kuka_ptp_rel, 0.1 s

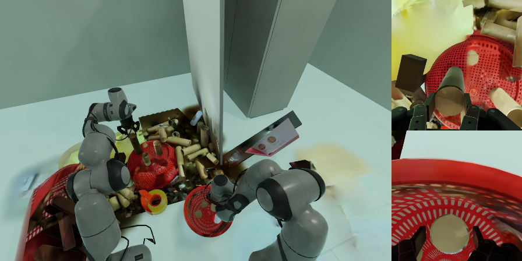R joints -5 18 27 -152 -34 166 95, 358 -106 11, 0 0 -100, -67 -74 -1, 70. L joints 21 37 -16 -65 10 101 -17, 721 440 296, 0 0 -100, 37 -93 0, 45. Camera -78 8 1180, 69 1 -73, 0 -100 -1

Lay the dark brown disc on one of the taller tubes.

R: GRIP(66.5)
L: PTP_REL {A1 0.02, A2 0.01, A3 -0.01, A4 0.04, A5 -0.07, A6 -0.05, A7 0.06}
L: GRIP(10.7)
